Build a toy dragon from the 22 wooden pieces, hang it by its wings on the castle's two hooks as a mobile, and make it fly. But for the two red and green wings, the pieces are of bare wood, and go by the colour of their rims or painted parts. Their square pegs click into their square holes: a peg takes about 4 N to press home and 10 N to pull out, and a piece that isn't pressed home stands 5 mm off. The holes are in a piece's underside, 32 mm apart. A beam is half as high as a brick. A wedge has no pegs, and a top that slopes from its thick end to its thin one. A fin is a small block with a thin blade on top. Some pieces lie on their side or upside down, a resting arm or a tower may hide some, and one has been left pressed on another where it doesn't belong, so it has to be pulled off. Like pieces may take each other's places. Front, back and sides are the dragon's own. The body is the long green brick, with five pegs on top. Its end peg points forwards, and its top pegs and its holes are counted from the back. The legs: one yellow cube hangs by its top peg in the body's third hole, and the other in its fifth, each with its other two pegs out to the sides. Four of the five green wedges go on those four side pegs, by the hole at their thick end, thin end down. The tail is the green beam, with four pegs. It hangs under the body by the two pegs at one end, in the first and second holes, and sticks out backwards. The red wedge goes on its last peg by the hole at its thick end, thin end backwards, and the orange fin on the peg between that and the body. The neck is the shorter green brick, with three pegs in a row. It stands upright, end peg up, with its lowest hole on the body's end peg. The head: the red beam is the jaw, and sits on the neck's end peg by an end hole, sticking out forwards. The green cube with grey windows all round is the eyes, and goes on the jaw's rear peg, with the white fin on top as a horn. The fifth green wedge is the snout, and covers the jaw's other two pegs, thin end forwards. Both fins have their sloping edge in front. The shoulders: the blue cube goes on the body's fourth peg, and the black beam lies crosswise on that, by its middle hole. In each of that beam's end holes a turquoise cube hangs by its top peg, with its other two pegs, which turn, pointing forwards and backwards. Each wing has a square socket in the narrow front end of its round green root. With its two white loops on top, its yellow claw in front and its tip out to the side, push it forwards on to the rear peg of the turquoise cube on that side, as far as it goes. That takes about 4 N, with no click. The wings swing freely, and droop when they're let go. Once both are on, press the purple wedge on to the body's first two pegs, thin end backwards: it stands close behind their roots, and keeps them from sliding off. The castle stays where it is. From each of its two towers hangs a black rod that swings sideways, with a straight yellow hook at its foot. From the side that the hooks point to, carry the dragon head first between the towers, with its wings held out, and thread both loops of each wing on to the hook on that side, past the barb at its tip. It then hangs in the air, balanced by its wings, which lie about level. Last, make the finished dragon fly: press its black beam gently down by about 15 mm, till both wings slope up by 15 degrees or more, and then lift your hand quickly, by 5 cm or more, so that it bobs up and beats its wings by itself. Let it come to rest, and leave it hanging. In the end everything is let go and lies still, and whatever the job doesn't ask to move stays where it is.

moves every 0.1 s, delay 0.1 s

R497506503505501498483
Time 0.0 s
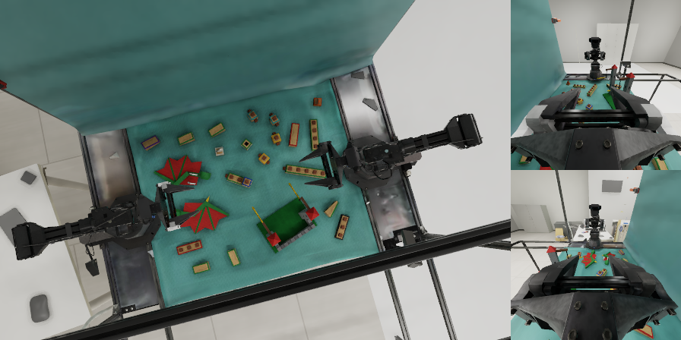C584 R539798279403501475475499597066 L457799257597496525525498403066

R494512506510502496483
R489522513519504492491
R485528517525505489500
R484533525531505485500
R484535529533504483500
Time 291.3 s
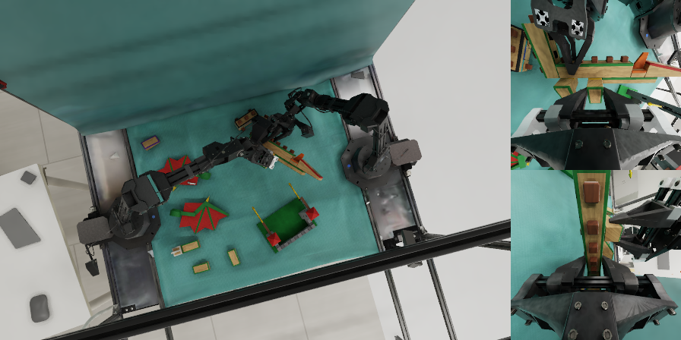C584 R512851310439538430451413495031 L515842298548588504575462446031

R496491500496501500490 L502511494
R496491500497501501490 L502510494
R495491500497501501490 L501511493
R495491501497502501490 L500511494
R495491500497502501490 L500511494
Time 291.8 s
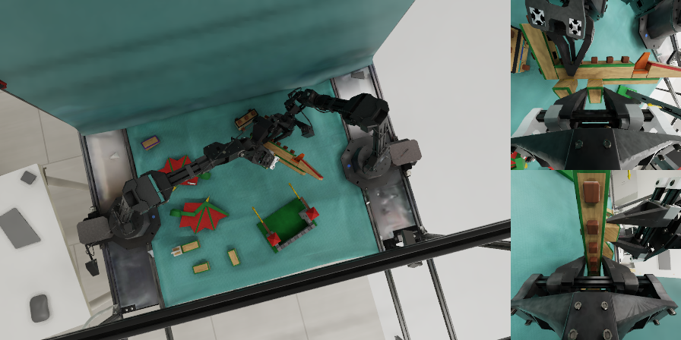C584 R513851310440538430450413496031 L515843298548588503575461446031

R496494501499501501490 L500506497
R497498502501501501490 L498502500500501501490
R497499502 L498501502
R498501502501501501490 L498499503501500500490
R498500502 L498499502
R498500501 L498499502
R498500501 L499499502
L499499502
R498500501 L499499502
L499500502
L499499501
hold
L499499502
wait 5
L499499500500500500520
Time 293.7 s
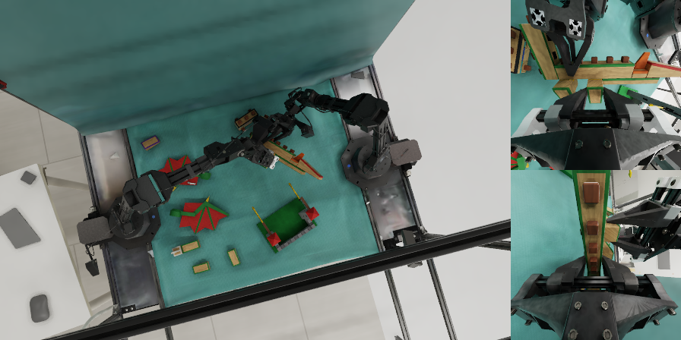C584 R512851311439538430451413496031 L515843298547588504575462446031

L500498500500500499520
L499499500500500500516
L498499499
L497500499
hold
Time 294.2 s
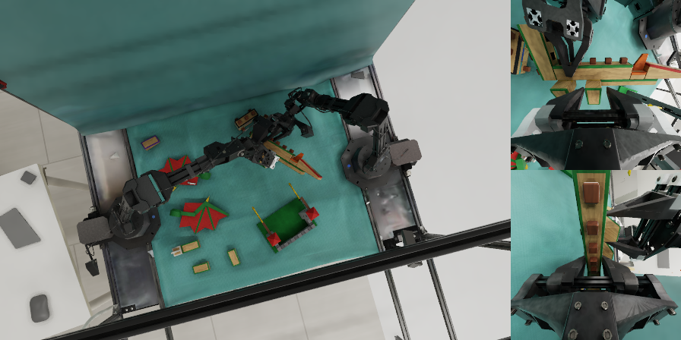C584 R512851311438537431451413497031 L515843298548588504575461446049

hold
hold
hold
L495490500
L490481500
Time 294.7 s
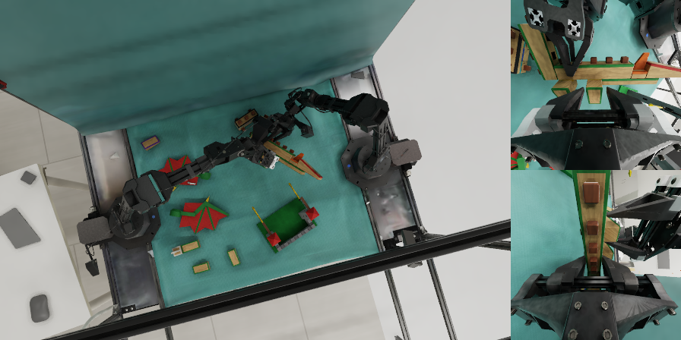C584 R512851311438538431451413496031 L515843298547588503575462446049

L478470490502504500500
L468466479502507502500
L458475462504514504500
L453486448506520505500
L449497440507524505500
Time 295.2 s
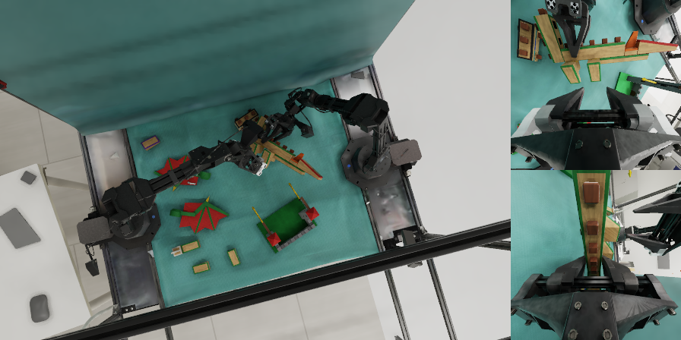C584 R512851311439538431451413496031 L500831287545589501568467434049

L447502439506524506500
L445508443506525506500
L445513445506526507500
L466513446507532508500
L486512447508537509500
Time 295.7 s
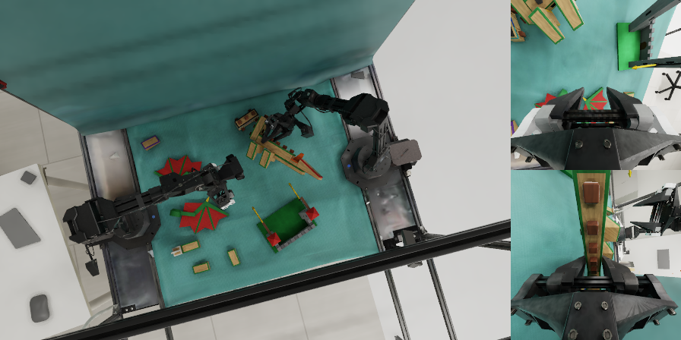C584 R512851311439538431451413496031 L477831263537593495536481409049

L499510448509540509500
L503508449509540509500
L505507451509540509500
L506505452509540508500
L504507452509541508500
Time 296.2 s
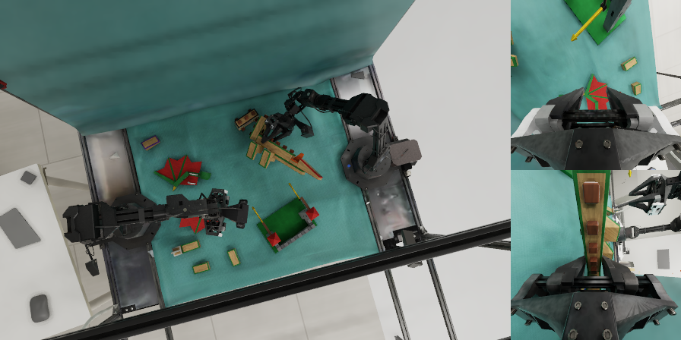C584 R512851311439538431451413496031 L476833241521597491476496403049

L503508451508541508500
L508525452508540508500
L514541451508539507500
L515552453507536507500
L514556456506534506500
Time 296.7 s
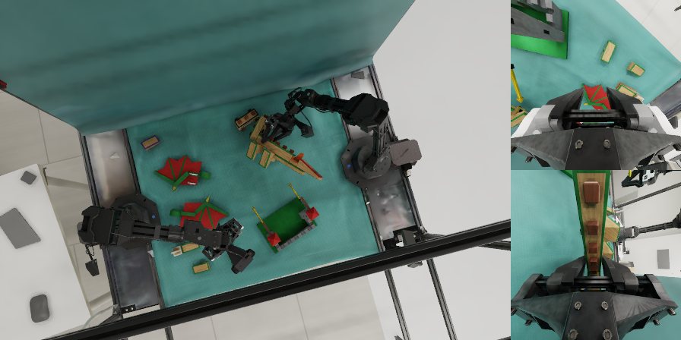C584 R512851311439538431451413496031 L479843220507600495424502435049

L510551464505527505500
L507546471504521504500
L505535481502513503500
L504528489501507502500
L503518494501503501500
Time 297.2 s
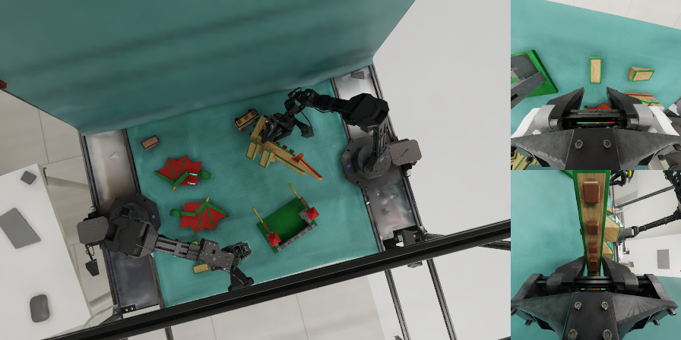C584 R512851311439538431451413496031 L482860210501600499408501460049

L502511496
L500508496
L500506497
L500506498
L500507497
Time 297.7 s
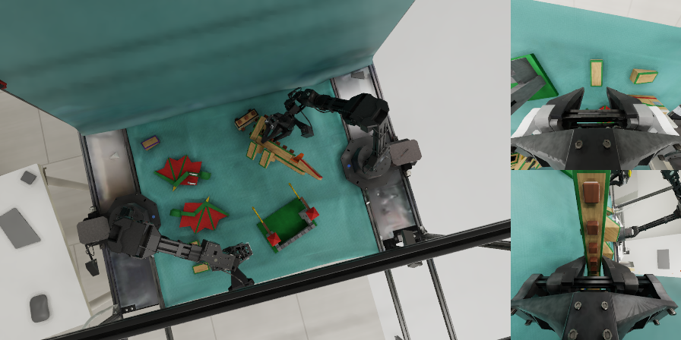C584 R512851311439538431451413496031 L482861210501600500408501461049

L500505497
L501502498
hold
hold
hold
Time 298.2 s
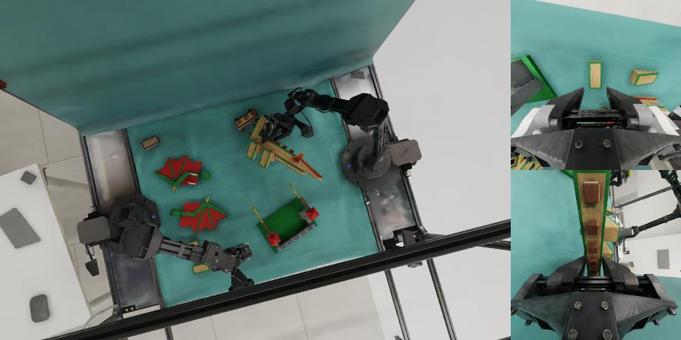C584 R512851311439538431451413496031 L482862209500600500408500461049

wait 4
L499508500
L499517500499501500500
L498522500
L496526502
L495523503
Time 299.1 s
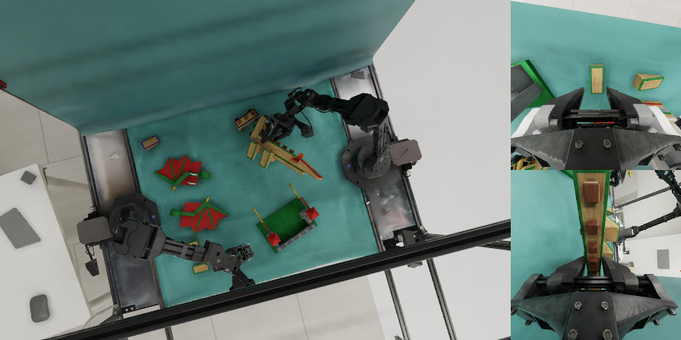C584 R512851311439538431451413496031 L483868208502600499407501463049

L494518503
L494511503
L494506503
L494505503
L494504503
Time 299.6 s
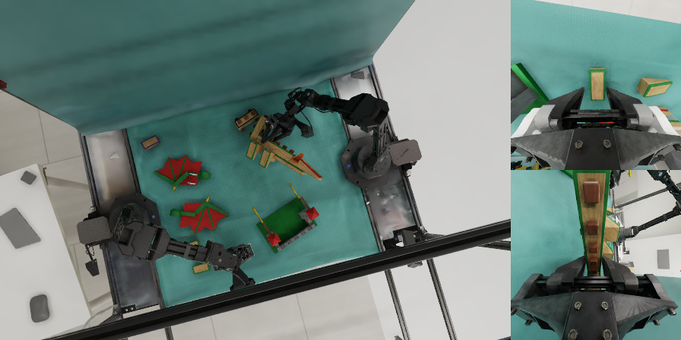C584 R512851311439538431451413496031 L483872208502600499407501463049

L494504504
L494503503
L495502502
L498501502
hold
hold
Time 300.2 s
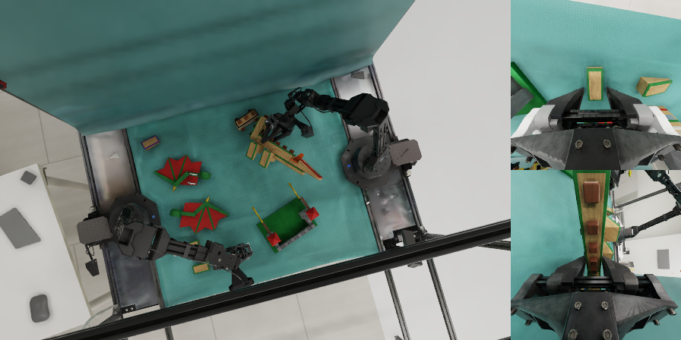C584 R512851311439538431451413496031 L482873209501600499407500463049

hold
L500500501500499500460
L500499501500499500460
L500500500500500500465
L500500500500500500470
L500500500500500500470
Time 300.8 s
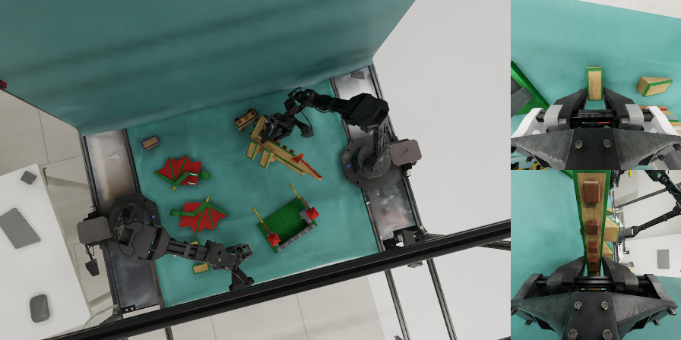C584 R512851311439538431451413496031 L482873209500600499407500462031

L500500500500500500470
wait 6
R498495500502498504490
R496490499503497507490
R493479498506495513490
R490471497507493517490
R489461496510491522490
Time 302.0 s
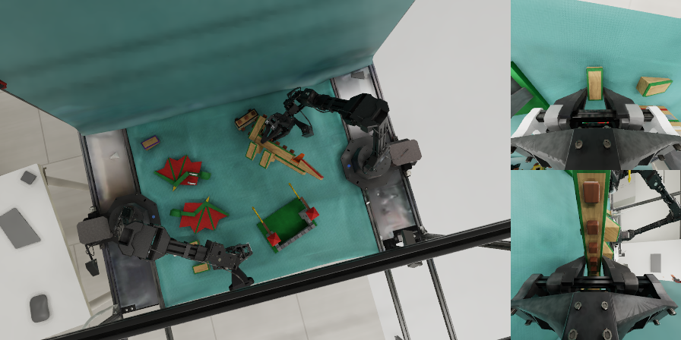C584 R511847310438534429462408489031 L482873209500600499407500462031

R489455495511491525490
R490452493511491527490
R491452493511491527490
R493452492511491527490
R494452492511491527490
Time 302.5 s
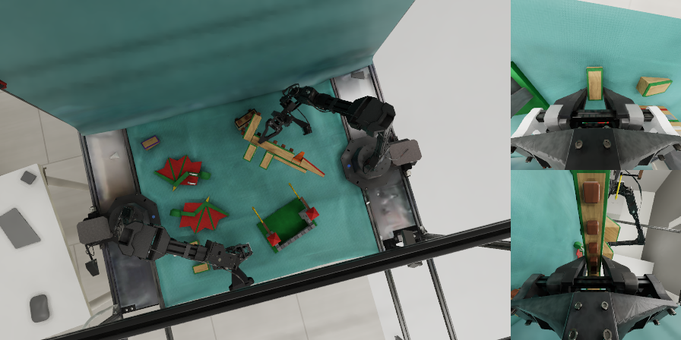C584 R507831307438522424502404471031 L482873209500600499407500462031

R496452491511492527490
R497451490511492528490
R499451489511492528490
R501451489511492528490
R503452489511493528490
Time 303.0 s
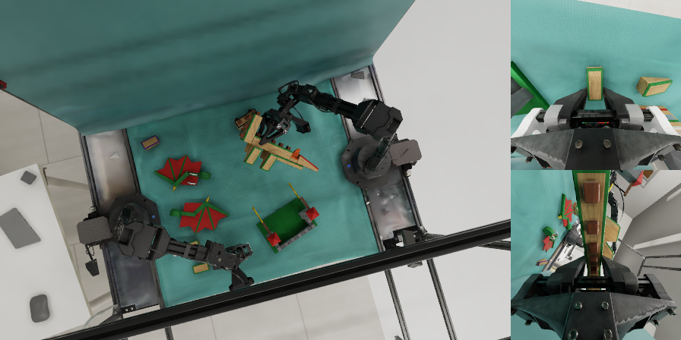C584 R506814303442511419542419459031 L482873209500600499407500462031

R504452488510493528490
R505453487510493528490
R506454487510493529490
R505466487512493528490
R504478488513493527490
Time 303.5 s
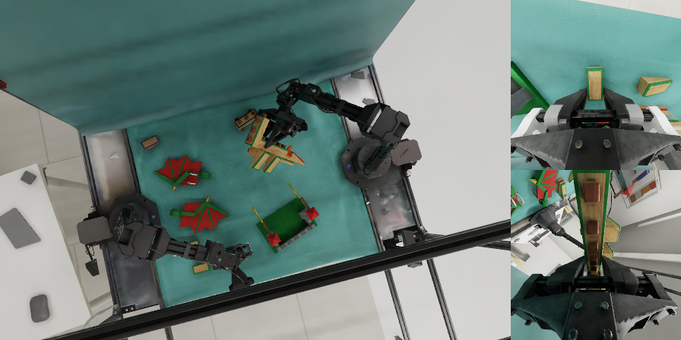C584 R509798297450501413574450456031 L482873209500600499407500462031

R500493489515493526490
R498503490516493526490
R496512490515492525490 L501489501
R495517491515492524490 L501479501
R495519490514492524490 L506459509499502497490
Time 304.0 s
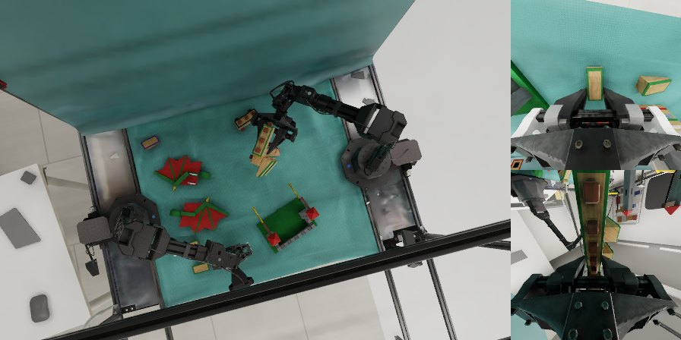C584 R508801293460504409591492460031 L480871210498600500407498462031

R495519490514491525490 L512444516497505494490
R496518490513491525490 L515433528496509490490
R496518491512491526490 L515430537496511488490
R497518491512490526490 L510429543497512487490
R497518490511490526490 L505429544498512487490
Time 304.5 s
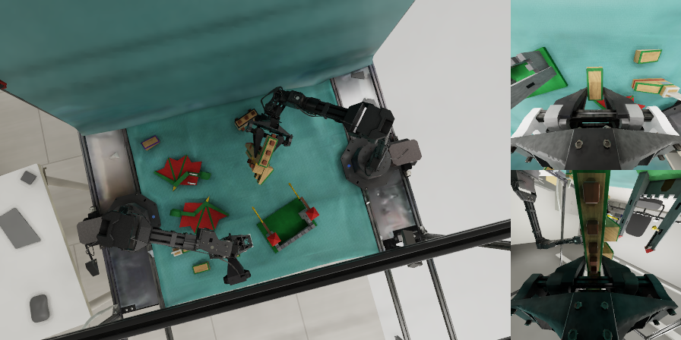C584 R507811289471509405591533475031 L483846223508600495403507476031

R498518490511490526490 L498430543499512487490
R498519490510489527490 L493431542500512486490
R498518491509489527490 L492438546503514484490
R499517491508489526490 L494445551505517483490
R499514492507491523490 L506465562510518481490
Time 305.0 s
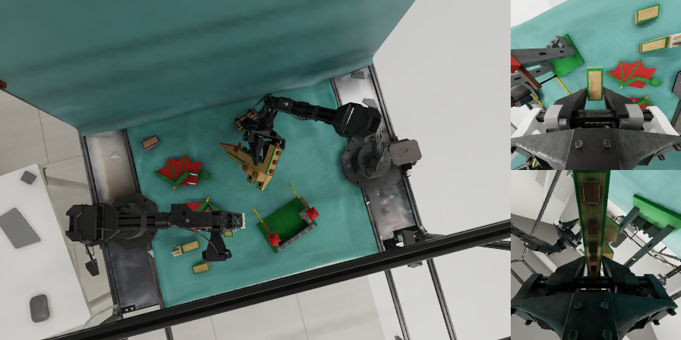C584 R506820284483513402574567496031 L480820244527596494404527500031

R499512493506491521490 L517482570513518480490
R499509495504493517490 L519493571516516482490
R499506496503494515490 L513499568517514485490
R499503497502496511490 L511506554514510490490
R499501498502497509490 L511511543511506493490
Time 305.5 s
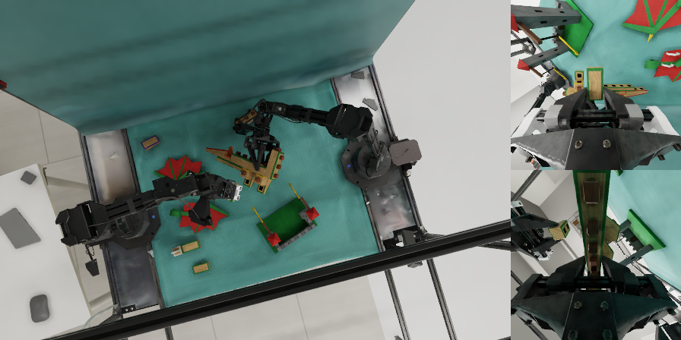C584 R507826282490515402559581506031 L485814274550586506418546534031

R499499499502498507490 L512517525506503496490
R498497500501499506490 L512520512
R498497500501500505490 L509514504
R498496500501500504490 L505509502
R498496500501500504490 L504505500
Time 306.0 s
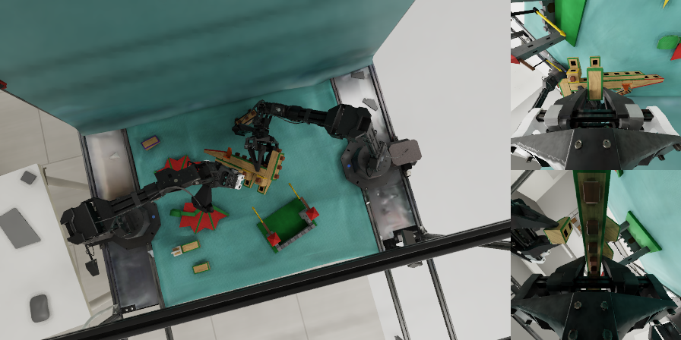C584 R507826282491515402556582507031 L488818280554584510421547539031

R498496500501500503490 L503505500
R499497500 L503505500
R499497500 L503505500
R500497500 L503503500
R500497500 L502501500
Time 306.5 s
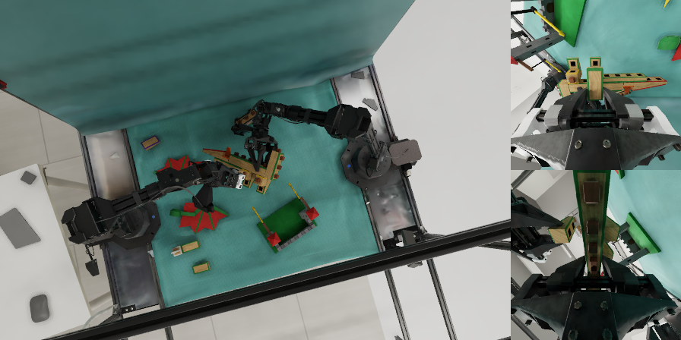C584 R506826282491516402555583508031 L488820281553584509420546539031

R500498500
R500498500 L501499499
R500498500
R500498499
L501498500
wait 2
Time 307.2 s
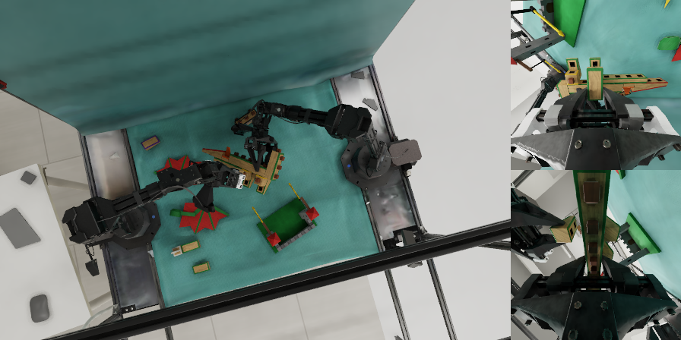C584 R506826282490516402554584508031 L489820281553584509420546539031

hold
L502504500
L504510500
L505510500
L502510499
L500507497
L499506497
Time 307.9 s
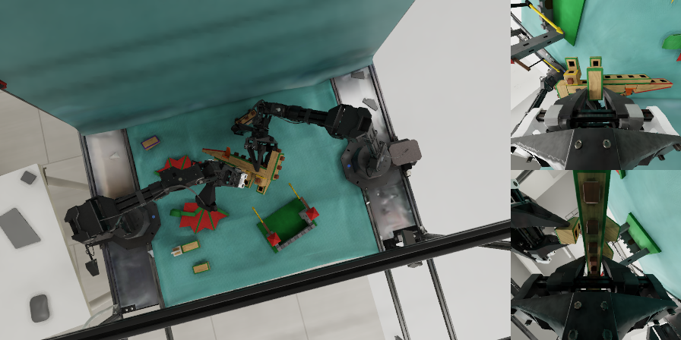C584 R506825282490516402554584508031 L490822282554583510421547539031

L499505497
L499505497
L498505497
L499504497
L499504498
L499502498
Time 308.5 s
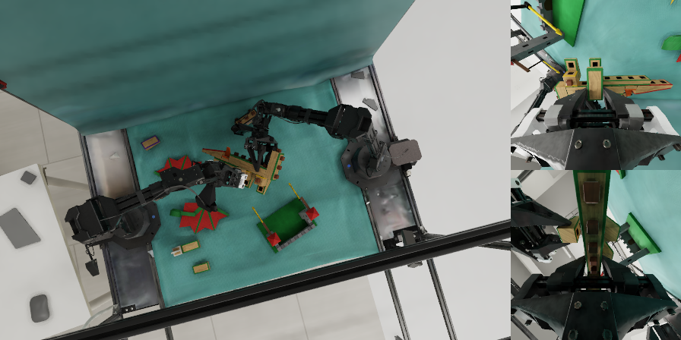C584 R506825282490516402554584508031 L490823281554584509421547539031

L499503499
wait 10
L500500499
hold
hold
hold
hold
L501501500
L502501501
L502503501
L502504501
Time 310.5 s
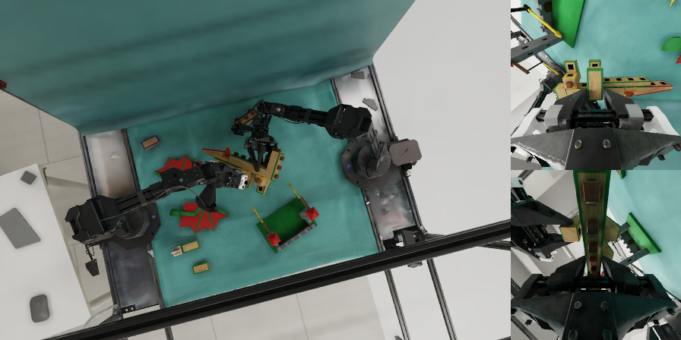C584 R506825282490516402554584508031 L490824281554584509420547539031

L501503500
L501502500
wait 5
R500500501 L501502500
R500498500 L502504500499499501490
R499496500500500503490 L502506500
